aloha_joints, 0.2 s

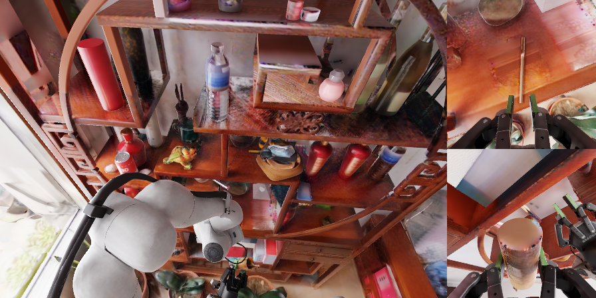R joints -53 -86 149 -110 -42 99 31, 293 -2 -18, 87 -31 39, 0 77 63, 50. L joints 9 13 -36 -147 136 157 -134, 428 67 61, 63 -12 -77, -31 -94 -11, 28. Camera -57 65 1099, 69 5 -72, 8 -100 2
[0.151, 0.223, -0.625, -2.560, 2.370, 2.739, -2.336, 0.31, -0.930, -1.495, 2.598, -1.928, -0.741, 1.720, 0.542, 0.55]

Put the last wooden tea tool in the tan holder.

[0.187, 0.318, -0.612, -2.498, 2.556, 2.753, -2.351, 0.31, -0.930, -1.495, 2.598, -1.928, -0.741, 1.720, 0.542, 0.12]
